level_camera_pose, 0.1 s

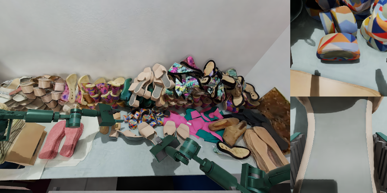R 75 777 263, -26 82 51, 81 -11 58, 53. L -182 754 441, 67 68 30, 40 2 -92, 80. Base. Camera 837, 0 77 64, 100 0 0
R519694316474582551581489558053 L454688360567568530540502408080 B500500500

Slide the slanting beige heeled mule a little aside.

R520694314476582552584490554047 L454689360
